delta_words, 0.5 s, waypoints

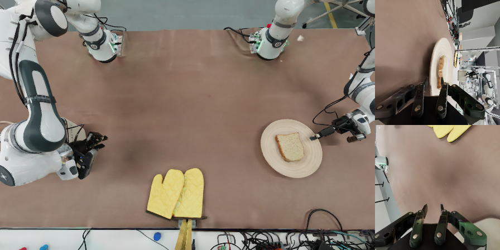R -393 773 196, 29 83 48, -45 56 -70, 38. L 619 894 241, -83 44 -35, -42 -90 -13, 36. Camera 938, -2 94 33, 100 2 0

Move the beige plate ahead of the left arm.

R right 1 up 1 away 1 tipaway 0 open 1 L down 7 away 14 tipaway 2 cw 2 close 1
